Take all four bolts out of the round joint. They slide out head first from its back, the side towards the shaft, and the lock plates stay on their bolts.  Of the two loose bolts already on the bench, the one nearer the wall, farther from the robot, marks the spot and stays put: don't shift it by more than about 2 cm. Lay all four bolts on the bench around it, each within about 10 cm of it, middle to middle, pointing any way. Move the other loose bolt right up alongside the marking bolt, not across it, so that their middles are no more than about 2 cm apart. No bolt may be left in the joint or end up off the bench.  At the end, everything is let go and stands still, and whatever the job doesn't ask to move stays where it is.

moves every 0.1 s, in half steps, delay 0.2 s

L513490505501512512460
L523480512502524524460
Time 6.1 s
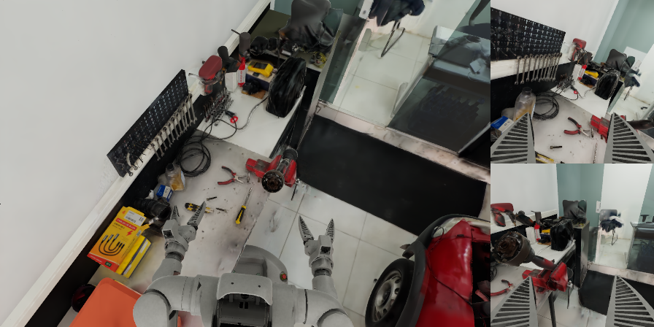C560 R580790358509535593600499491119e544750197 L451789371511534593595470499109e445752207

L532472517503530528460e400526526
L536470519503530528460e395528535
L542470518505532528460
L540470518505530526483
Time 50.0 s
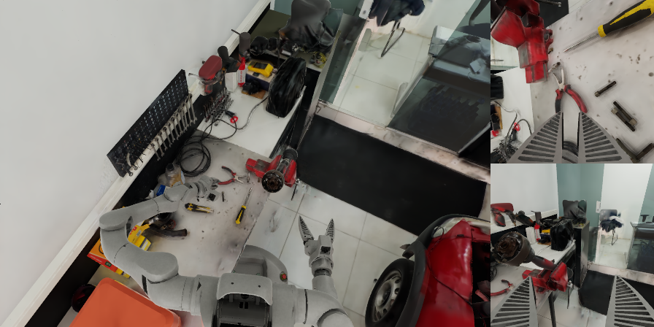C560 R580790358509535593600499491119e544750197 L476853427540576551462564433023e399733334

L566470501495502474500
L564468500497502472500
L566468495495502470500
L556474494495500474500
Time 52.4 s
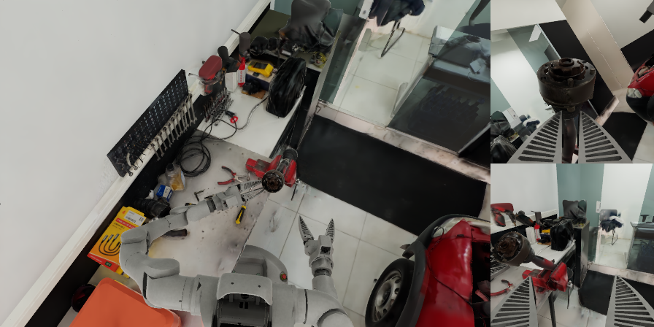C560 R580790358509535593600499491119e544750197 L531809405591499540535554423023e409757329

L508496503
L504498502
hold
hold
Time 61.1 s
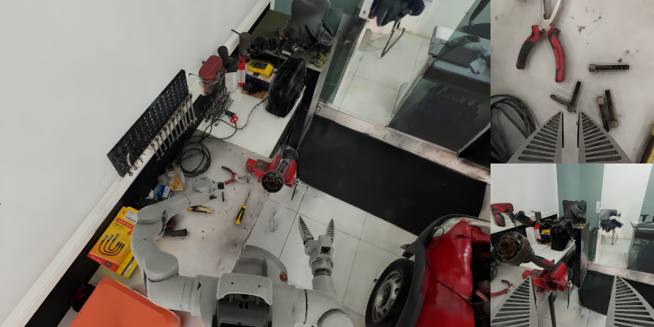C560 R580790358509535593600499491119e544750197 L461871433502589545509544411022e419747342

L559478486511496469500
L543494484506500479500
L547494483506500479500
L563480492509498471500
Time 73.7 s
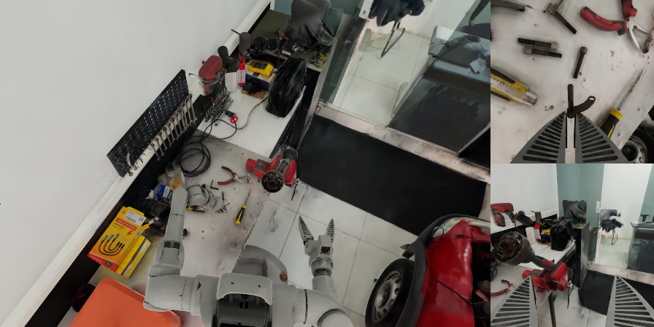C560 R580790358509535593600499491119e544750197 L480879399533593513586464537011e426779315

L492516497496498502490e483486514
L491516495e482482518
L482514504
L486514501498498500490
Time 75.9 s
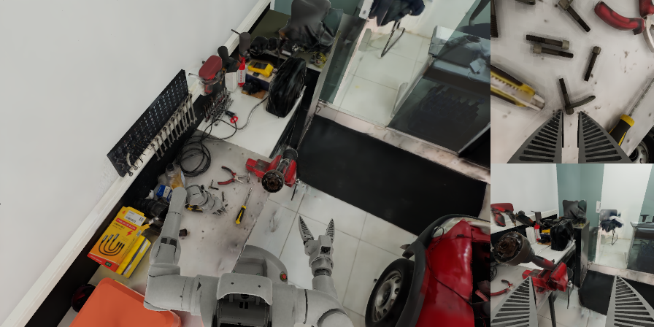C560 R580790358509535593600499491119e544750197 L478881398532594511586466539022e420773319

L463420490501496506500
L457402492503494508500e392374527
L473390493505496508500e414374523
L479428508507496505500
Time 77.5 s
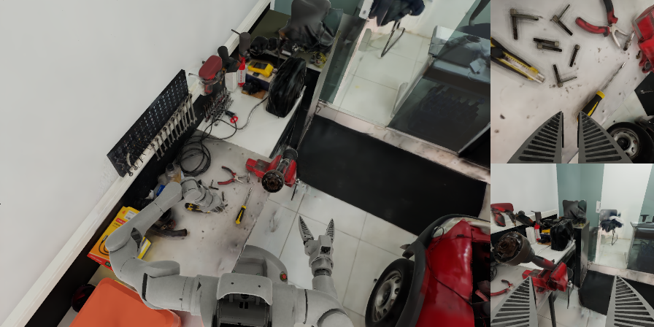C560 R580790358509535593600499491119e544750197 L479856391532594511586466538022e398749323

hold
hold
hold
hold
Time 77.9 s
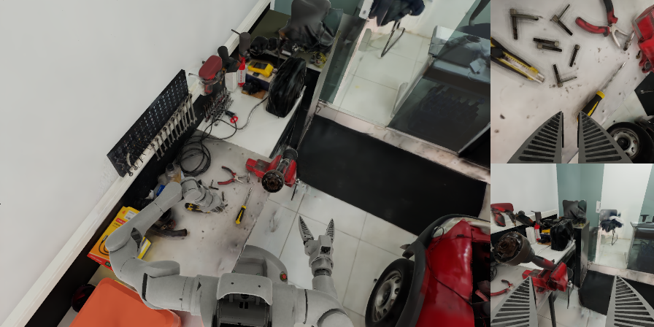C560 R580790358509535593600499491119e544750197 L479856391532594511586466538022e398749323

done
